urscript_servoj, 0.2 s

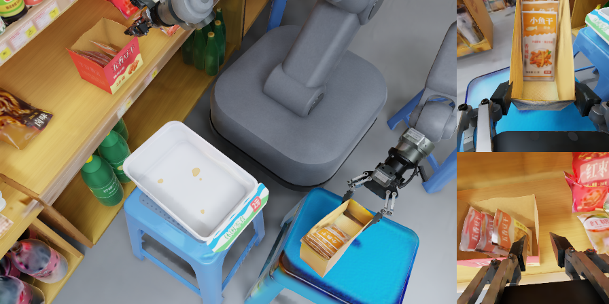R joints -81 90 24 105 38 3 84, 270 -391 139, 15 -75 -64, -98 -19 0, 37. L joints 99 -65 -40 -85 -15 -15 13, 322 417 74, 88 -4 -48, -12 -98 -13, 71. Camera 762 372 960, -38 -30 -88, -64 77 2
servoj([-1.4195, 1.5672, 0.4173, 1.8358, 0.6638, 0.0464, 1.4603]) # right
rq_move(147) # right
servoj([1.7212, -1.1424, -0.7029, -1.4817, -0.2533, -0.2617, 0.2220]) # left
rq_move(50) # left

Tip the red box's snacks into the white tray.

servoj([-1.3996, 1.4974, 0.4256, 1.7762, 0.7272, 0.0889, 1.4446]) # right
rq_move(152) # right
servoj([1.6934, -1.1634, -0.6580, -1.4920, -0.1329, -0.2951, 0.1449]) # left
rq_move(168) # left
